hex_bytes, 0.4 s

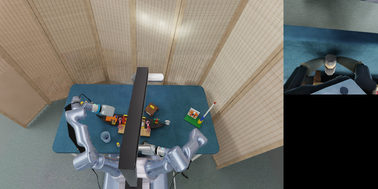R 56 1324 347, -7 86 51, -99 -1 -12, 17, tips 3 77 130, 5 120 137, -7 87 84, -25 86 81, -44 91 80. L -257 1194 583, -15 96 22, 98 17 -10, 16, tips -1 73 134, 1 114 141, 11 83 87, 29 83 82, 48 89 80. Camera 1333, 1 83 55, 100 -2 0

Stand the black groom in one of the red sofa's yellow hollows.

7A27FC75F7F97FF801FFF800800800800800800800800800800800800800800800800800800800800800C868007F4804800800800800800800800800800800800800
